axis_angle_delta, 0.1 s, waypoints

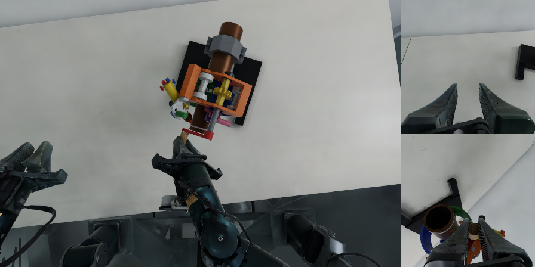R 285 31 238, 70 30 -65, 29 72 63, 15. L 291 316 292, 74 3 -67, 4 -100 -1, 34. Camera 296 -17 696, 2 1 -100, -5 -100 -1

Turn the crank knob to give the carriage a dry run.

right position: -0.1 -1.0 3.1; rotation: 0.12 -0.93 0.34 2.7; gripper: 0.0
left position: 0.0 0.0 0.0; rotation: -0.51 -0.78 -0.36 0.7; gripper: 3.4
